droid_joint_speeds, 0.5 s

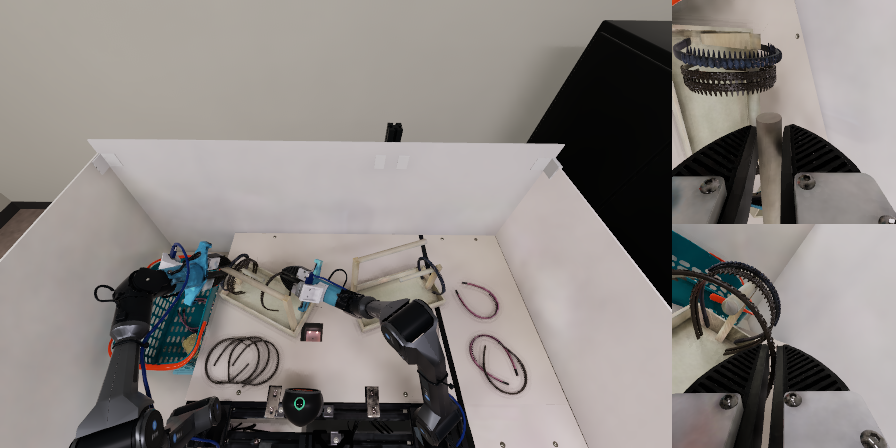R joints 35 119 -56 -34 -58 -20, 372 119 146, 44 89 -7, 72 -31 62, 5. L joints 17 71 -63 -36 57 -34, 334 273 243, 63 -31 -71, 64 -31 70, 17. Camera -61 -38 923, 64 0 -77, 1 -100 1

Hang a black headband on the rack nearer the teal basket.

[0.00, 0.01, 0.00, 0.02, -0.02, -0.02, 1.00, 0.00, 0.00, 0.00, 0.00, 0.00, 0.00, 1.00]
